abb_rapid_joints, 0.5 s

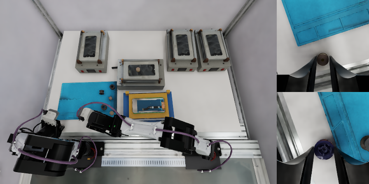R joints 76 129 92 -9 3 3, 133 242 28, 20 67 -72, 95 -30 -1, 38. L joints 79 74 31 -49 42 96, 116 451 24, 65 -16 -74, -27 -96 -3, 22. Camera 20 24 844, 34 0 -94, 0 -100 0
T_ROB_R: MoveAbsJ [76.3,128.6,92.0,-9.2,2.7,3.1], vmax, fine, tool0;
T_ROB_R: g_MoveTo 37.5;
T_ROB_L: MoveAbsJ [79.3,74.4,30.9,-48.8,41.6,96.5], vmax, fine, tool0;
T_ROB_L: g_MoveTo 22.1;

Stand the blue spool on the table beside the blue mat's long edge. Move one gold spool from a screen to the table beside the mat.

T_ROB_R: MoveAbsJ [76.9,128.9,92.3,-8.9,2.7,1.7], vmax, fine, tool0;
T_ROB_R: g_MoveTo 0.0;
T_ROB_L: MoveAbsJ [79.3,74.4,30.7,-50.9,44.6,97.6], vmax, fine, tool0;
T_ROB_L: g_MoveTo 0.0;
